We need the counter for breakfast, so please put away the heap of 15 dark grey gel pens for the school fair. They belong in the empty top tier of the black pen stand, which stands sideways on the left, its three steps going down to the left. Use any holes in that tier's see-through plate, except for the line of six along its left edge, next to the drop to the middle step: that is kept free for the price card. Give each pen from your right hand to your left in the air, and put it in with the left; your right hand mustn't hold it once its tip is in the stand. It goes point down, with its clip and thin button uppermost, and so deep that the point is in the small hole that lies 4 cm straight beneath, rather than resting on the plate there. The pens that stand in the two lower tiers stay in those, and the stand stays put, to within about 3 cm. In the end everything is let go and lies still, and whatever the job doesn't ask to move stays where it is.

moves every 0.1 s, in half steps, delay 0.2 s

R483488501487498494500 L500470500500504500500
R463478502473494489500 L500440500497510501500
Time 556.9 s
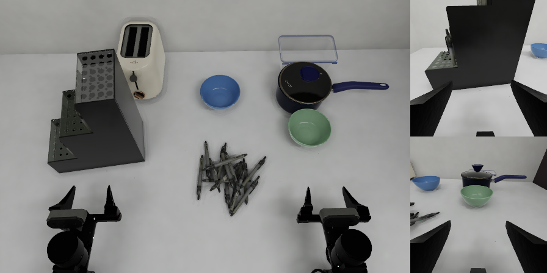C564 R578708314502521598600496499088 L426703316500518598600500500088

R474468502482498491500 L504448501499510502500
R483470503486500493500 L509452501497512501500
R479476503479500491500 L507446500494512501500
R469468503479498491500 L506422499499514502500
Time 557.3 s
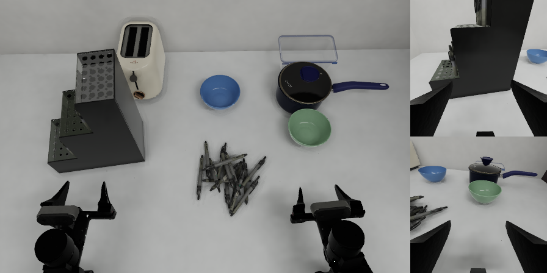C564 R572707314499536593599489505088 L426694316504519598600500496088

R484476502487500494500 L506454499499510502500
R484478502486500496500 L508460498496512502500
R476476503482498495500 L506448499494512501500
R468470505480496494500 L507424500497514501500
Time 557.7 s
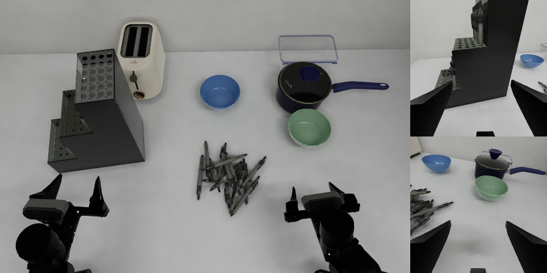C564 R567704314499548588598485510088 L426682315509520597600500490088

R481480504486498496500 L507456500497512501500
R481482504486498496500 L507460500494512501500
R473480504483496493500 L507446500494512501500
R465474505480494494500 L507424500499514502500
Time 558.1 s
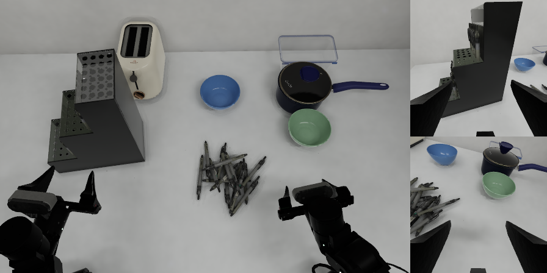C564 R562701314498557582597482515088 L426671315514521597599500485088

R479482503488498497500 L506456499497510501500
R478484504486496496500 L508460498496512499500
R469484506483494493500 L507448500496512499500
R461480508479492496500 L507428500497514501500
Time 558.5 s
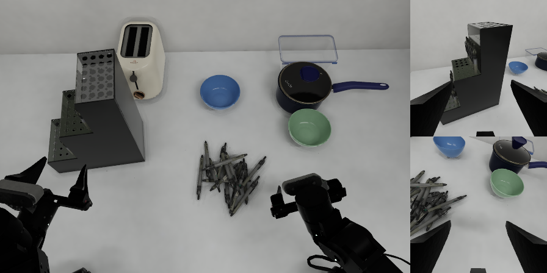C564 R556699314497567574595480522088 L427659315521523595598500478088

R474486502485496497500 L507458500497510501500
R473488504485494497500 L508462506496512499500
R466488504481492497500 L507448514496512499500
R457486507478490497500 L508432520497514501500
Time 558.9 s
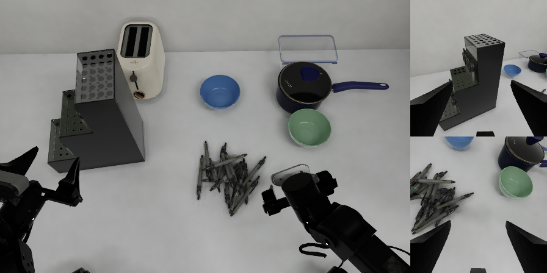C564 R551698315497575566594479528088 L428648316526523594596501473088

R453488505474488495500 L510442536497514501500
R451490505474488495500 L511452548496516499500
R459494504476488496500 L506466545496512499500
R456496504473486497500 L505474549496508502500
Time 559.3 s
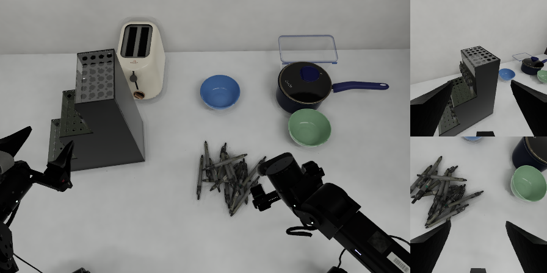C564 R542697316495586551590481539088 L430635322535524591593500464088

R445498507469482496500 L507478558496510502500
R442502507467482495500 L504486563497508501500
R452504504472484495500 L501494556497508501500
R463502502478486497500 L503494545499506502500
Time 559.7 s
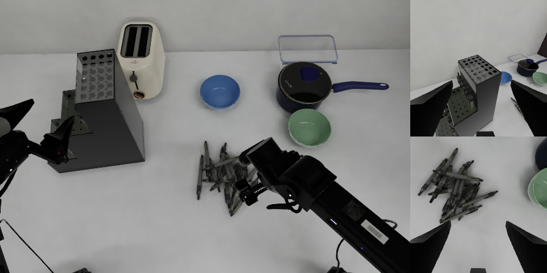C564 R534697318494593536586487549088 L431630331540526588591500459088

R477500502487490498500 L503496528
R480500501488492499500 L502498523502504501500
R479500503488494499500 L502496523
R478500504488494499500 L502498526502504501500
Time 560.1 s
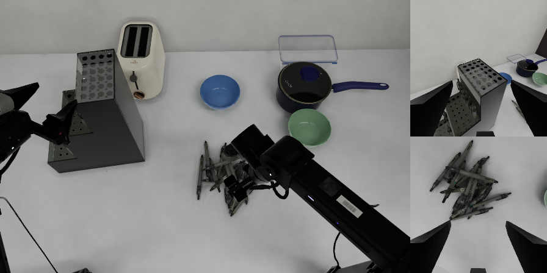C564 R528698318493597522582493557088 L431630338543527586590499456088

R482500505491494499500 L503498521
R485500504491494499500 L501498520500504500500
R485500504491494499500 L502500518
R484500502491494499500 L502500518
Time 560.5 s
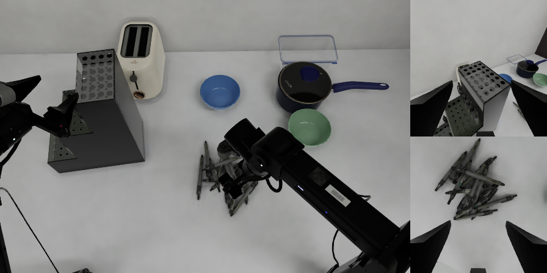C564 R525699319493599516580496560088 L431629342544527586589499454088

R486500503493496500500 L503500517500504500500
R492498502 L502498511
R494498501 L503500507
R496496502 L503500502
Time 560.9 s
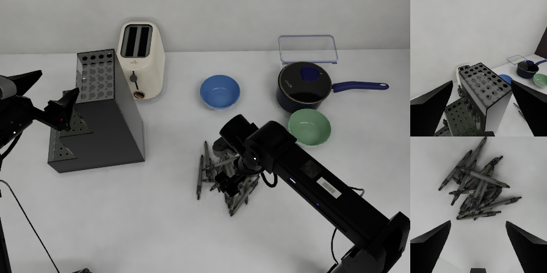C564 R523700319493599511578499562088 L431629345545527585588499453088

R498496503
R498496503
R498498503 L502502504
hold
hold
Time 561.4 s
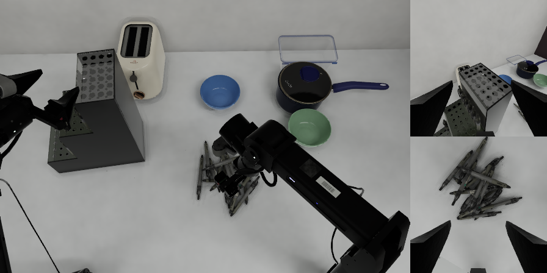C564 R523699319493599511578499563088 L432629345546527585588499453088

hold
hold
hold
R497504519499490494460
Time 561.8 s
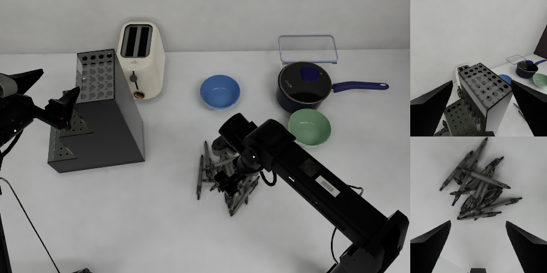C564 R523699319493599511578499563088 L432629345546527585588499452088

R492508538498478489460
R494516549496472485460
R497516551495468482467
R502510530497478486479
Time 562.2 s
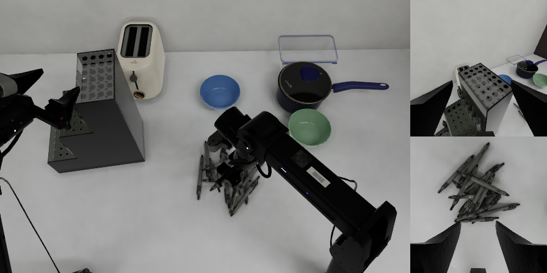C564 R521700324495599509573498569049 L432629345546527585588499452088

R500510524498480489492
R498510528497480491500
R499516531495482489500
R503510517497488491500
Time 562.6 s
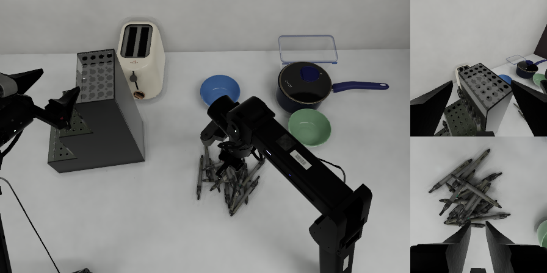C564 R519702332501600506560494580023 L432629345546527585588499452088

R504510512498488492500
R502512511497488493500
R501516513497490493500
R502514511497492493500
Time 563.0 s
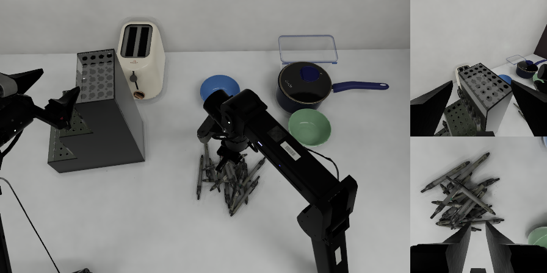C564 R519704336505600505554493584023 L432629345546527585588499452088

R501512510497492493500
R502512508497490493500
R503512507496492495500
R502506504493448496500
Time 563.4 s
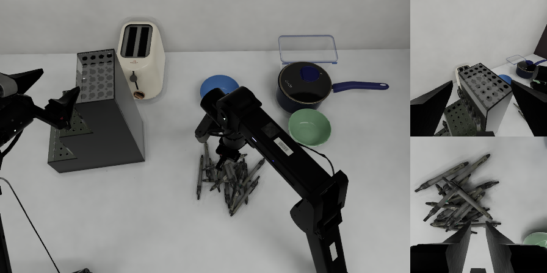C564 R519707338508600503549493587023 L432629345546527585588499452088

R503504502492404494500
R503502499490378493500
R501502498489370495500
R501502496491416496500
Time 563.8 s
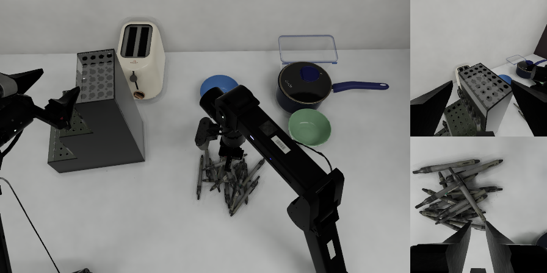C564 R519707339508600503504496600023 L432629345546527585588499452088

R501502496495462497500
R501502496498490499500
R499502497
R498502496
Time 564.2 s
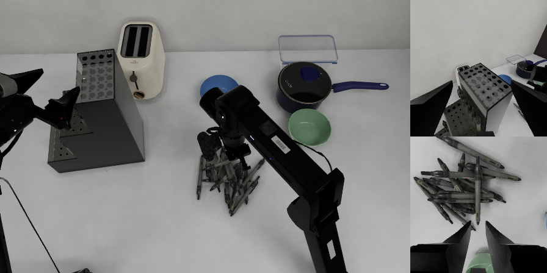C564 R519707340508600503468500595023 L432629345546527585588499452088

R499502494
R501502496
hold
hold
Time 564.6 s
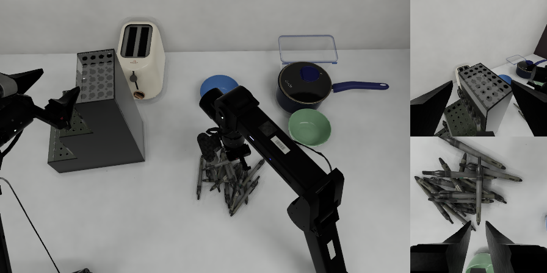C564 R519708339509600503468500595023 L432629345546527585588499452088

hold
R509526504499500497500
R519550511502500494500
R517554514503502495500
R511544512
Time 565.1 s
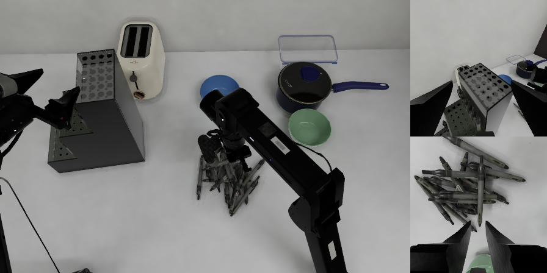C564 R520711339510599502467501594023 L432629345546527585588499452088

R504530508
R503522507
R501514506
R502508504
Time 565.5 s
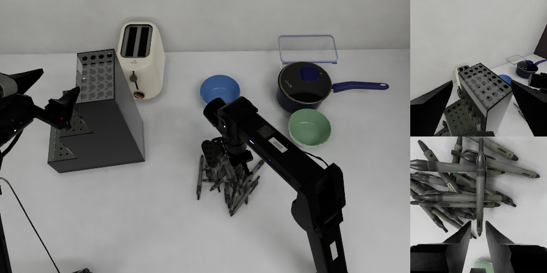C564 R523719340511599503468501595023 L432629345546527585588499452088

R503504502500500500477
R503502502500500500477
R502500501500500500490
R502500501500500500491
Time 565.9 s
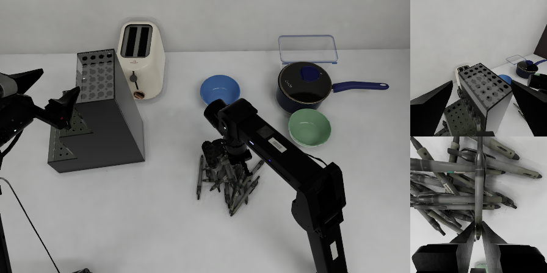C564 R523721340511599503468500595010 L432629345546527585588499452088

R502500501500500500491
R502488501
R502476501
R500452500502500504491
R501438498503498507491
R492414504508494517491
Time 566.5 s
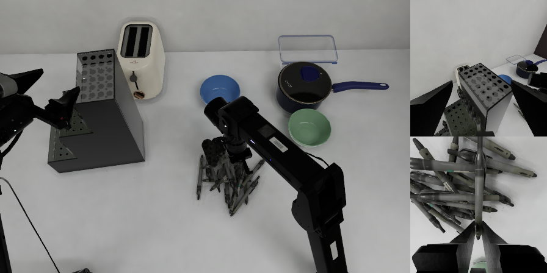C564 R522717341510599504468499595010 L432629345546527585588499452088

R483402508511492527491
R475402512513490531491
R471408514513490531491
R480448508507494519491
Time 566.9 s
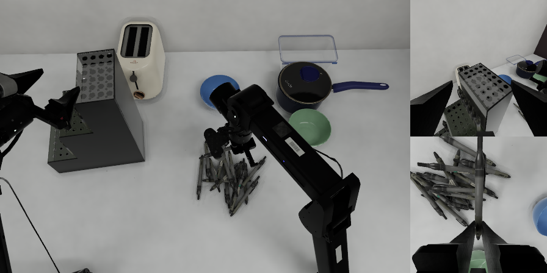C564 R520699343496599513465486593010 L432629345546527585588499452088

R491482499501496510491
R498500496
hold
hold
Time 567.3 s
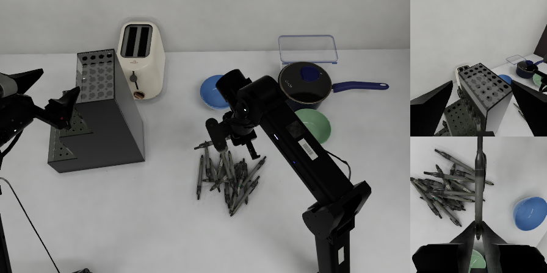C564 R518692344487598516463480591010 L432629345546527585588499452088

hold
hold
hold
hold
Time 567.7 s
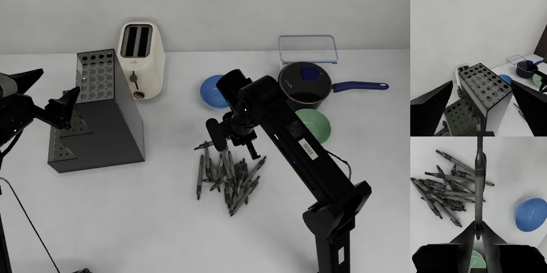C564 R518692344487598515463481591010 L432629345546527585588499452088

R497480498502514508491 L524502490500500500460
R496460495504526519491 L546506478500500500460
R492448490505534525491 L557508473496500492460
R490450486504534527491 L557508473493498486470
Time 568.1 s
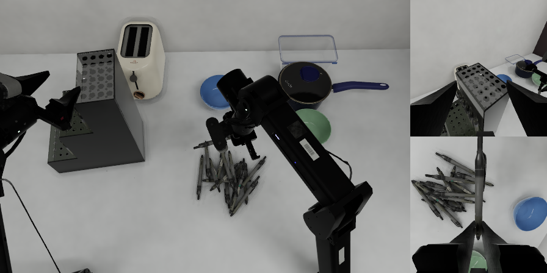C564 R517689343483597517470478593010 L437630343547527584587500451056

R489458481499534526491 L556514477487498479483
R485458476498534528491 L557512476487498477494
R482460473499534531491 L557510476485500476500
R480460472499534531491 L556510475485500476500
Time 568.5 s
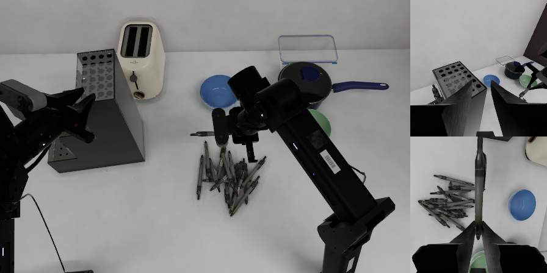C564 R516679340472593524495474596010 L449632337552527581585488450027

R480462472497534529491 L556512477485498476500
R481462471496534531491 L556512477485498476500
R482464469495532533491 L555514479485498476500
R480462469495532533491 L555514479485498476500
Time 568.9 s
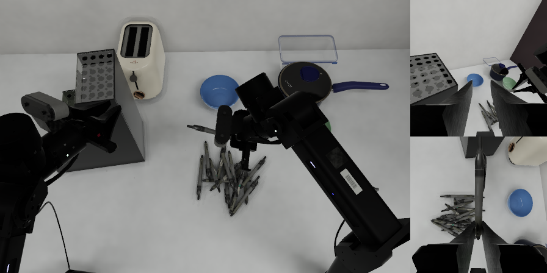C564 R514672333461587529519477595010 L462634332558526577581471449027

R476462472495530533491 L557514480484498477500
R476462472492530533491 L557512480484498477500
R475460476492530533491 L556516482484498477500
R473458479492530533491 L554518483484498477500
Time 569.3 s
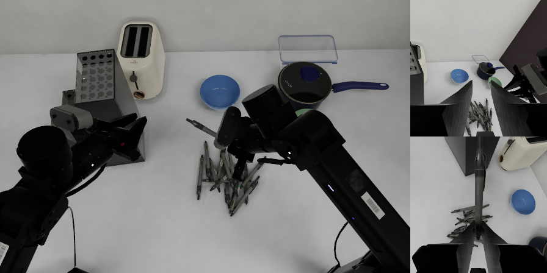C564 R510665326450580534540486591010 L474637327564525573574455451027

R479474491494520523491 L532510492491496484500
R479478503494518520491 L527508496492496487500
R477480506494518520491 L531512497490498486500
R472476505496516521491 L534516496490498486500
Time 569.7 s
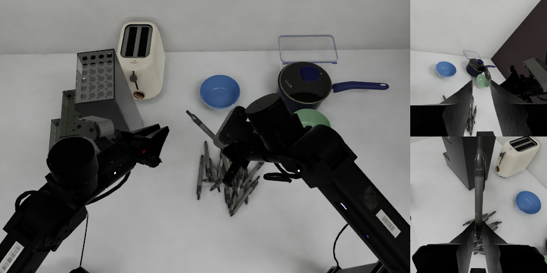C564 R507660323443573537553498585010 L483640324567524571569444454027

R482482505499512516491 L519510501494498491500
R491490506500506507491 L513506502496496492500
R497494505 L513510502496498492500
R497496505 L515514503494498494500
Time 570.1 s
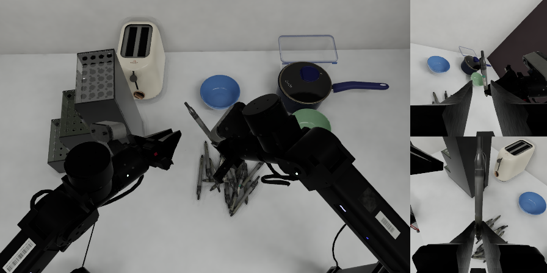C564 R504658323439569539558506581010 L488642323569523569564437457027

R499496504 L512512503494498494500
R499496504 L509508504496498495500
R499496504 L509508504496498495500
R499496504 L509510504496498495500
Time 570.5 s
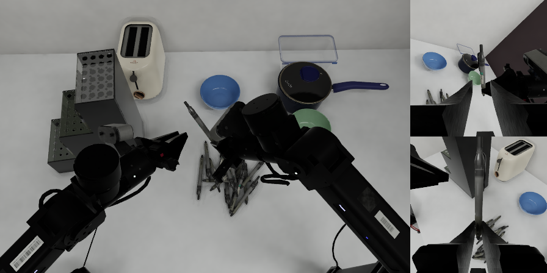C564 R503658323439569539558506581010 L491645322570523567562434458027

R501496503 L508508503496498495500
L503504502
hold
L498500503
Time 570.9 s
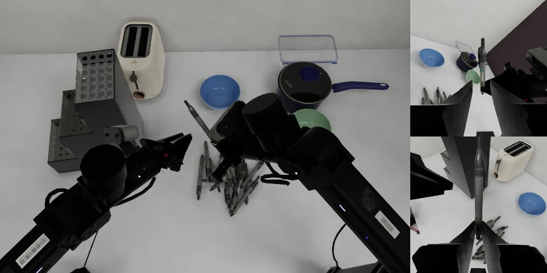C564 R503657324439569540559505581010 L493646322571523566560431460027

L498500503
L498500503
hold
hold
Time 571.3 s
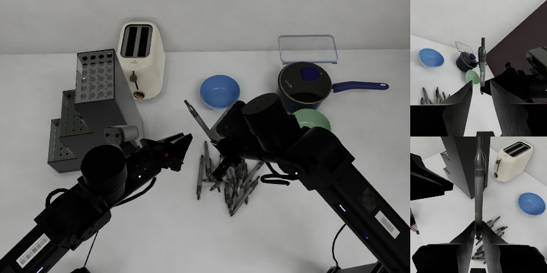C564 R503657324439569540559505581010 L493646323571523567560431460027

hold
hold
L523506516
L546512528502502501500
L544512532
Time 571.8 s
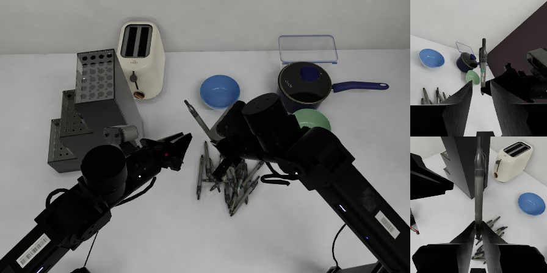C564 R503657324439569540559505581010 L494647324570523567560431460027

L530502527
L517492518
L511492509
L505494503503500499473
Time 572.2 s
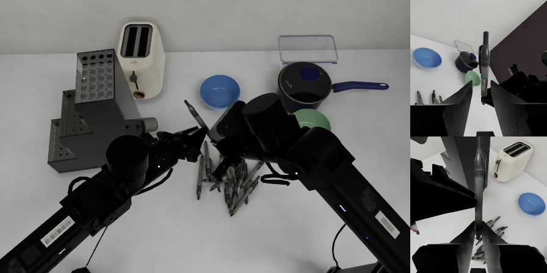C564 R503657324439569540559505581010 L501650329571524567561431460027

L501494503502500501473
L499494502500500500487
L498498503500498500491
L499498502500498500491
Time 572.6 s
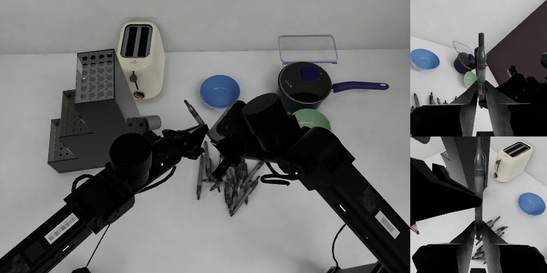C564 R503657324439569540559505581010 L502649329571523566560431459010

L498498503500498500491
R500502500500500500514 L498498503
R500502500500500500509
R500502500500500500506
hold
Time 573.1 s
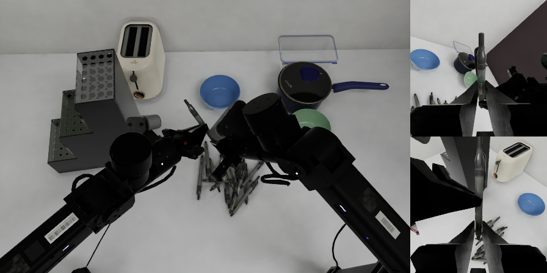C564 R503657324439568540559505581019 L502649330570523567561431460010

hold
hold
R510488492 L488494507
R522476486 L476486518
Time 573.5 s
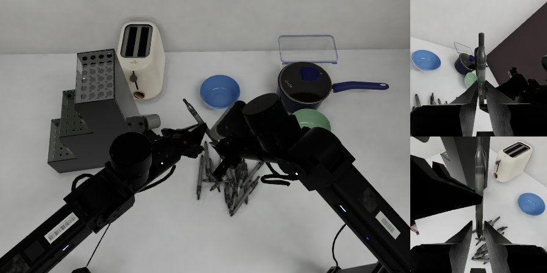C564 R503657324439568540559505581019 L502649330570523567561431460010

R533492486491504496500 L472462524507502507491
R538514490480508494500 L474444524514504514491
R539530492474508492500 L478442522517506518491
R532536495476510493500 L474452528515506520491
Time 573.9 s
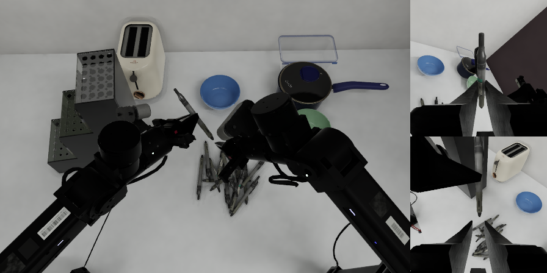C564 R508655322441571539561507579019 L496641335569522569563434459010

R526540498476510493500 L470458538515506520491
R523546501476510493500 L469460542515506520491
R516532498482508495500 L483478525510504514491
R517534499482508495500 L483480525510504514491
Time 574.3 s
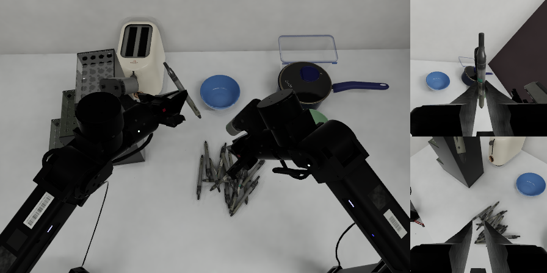C564 R514662323447579532567515573019 L490631342567523570569446451010

R521542502478510493500 L477470535512506518491
R522548503477512492500 L470466540515504517491
R525556502473516489500 L468470537512504518491
R528562505470518487500 L466472537512506518491
